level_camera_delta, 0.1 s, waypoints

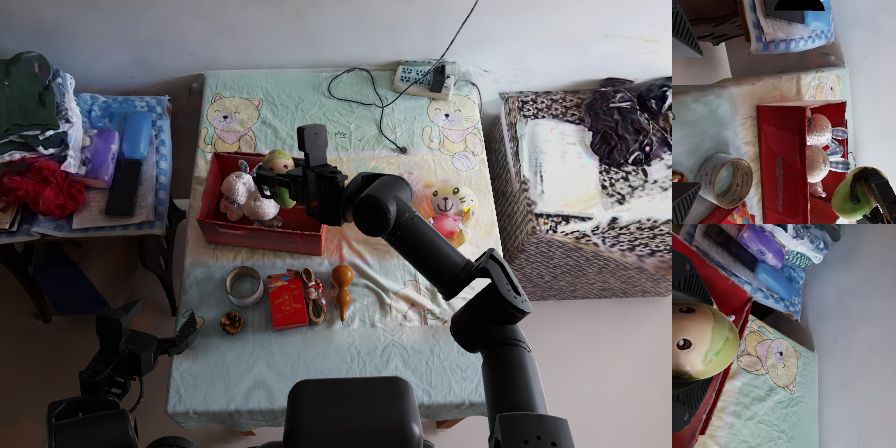R -122 1091 653, -52 61 59, 85 31 42, 67. L -327 1146 362, 22 60 77, 97 -3 -25, 108. Camera 1280, 1 90 43, 100 -1 0

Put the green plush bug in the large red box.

R413524486504494505495
